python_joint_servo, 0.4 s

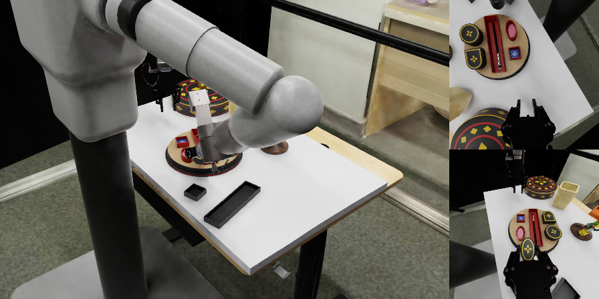R joints 49 65 -116 -116 38 -3 -10, 230 -67 81, 31 72 -62, 92 -39 0, 40. L joints -61 60 95 -97 -3 1 -60, 310 216 72, -17 -30 -94, -87 49 1, 31. Camera -359 -932 783, 51 66 -55, 79 -61 0
right.servo_j([0.847, 1.130, -2.025, -2.026, 0.655, -0.047, -0.182])
right.gripper.move(0.040)
left.servo_j([-1.067, 1.055, 1.663, -1.696, -0.057, 0.013, -1.040])
left.gripper.move(0.031)

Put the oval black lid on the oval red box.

right.servo_j([0.781, 1.038, -1.944, -2.042, 0.673, 0.033, -0.238])
right.gripper.move(0.000)
left.servo_j([-1.072, 1.072, 1.662, -1.659, -0.059, -0.038, -1.049])
left.gripper.move(0.030)
